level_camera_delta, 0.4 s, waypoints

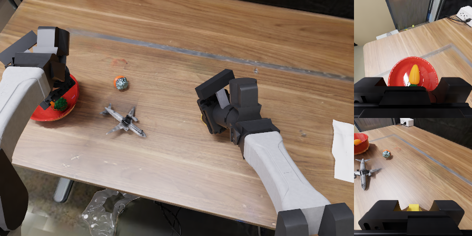R 87 732 378, -45 64 62, 81 -1 59, 23. L -322 676 413, -53 75 38, 61 3 79, 49. Camera 751, 0 89 46, 100 0 0

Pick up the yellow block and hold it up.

R502487496498500502480 L500484503503500499500
